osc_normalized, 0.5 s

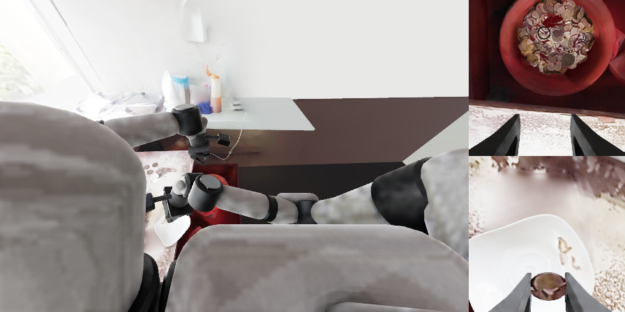R 236 264 57, -25 48 -84, 87 49 2, 23. L 436 181 113, 0 0 -100, -99 -17 0, 36. Base. Camera 64 58 513, 70 0 -71, 0 -100 0

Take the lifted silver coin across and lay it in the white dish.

[-0.021, 0.009, 0.005, -0.024, 0.012, 0.025, 0.59, 0.000, 0.002, -0.002, -0.002, 0.003, -0.002, 0.17, 0.000, 0.000, 0.000]
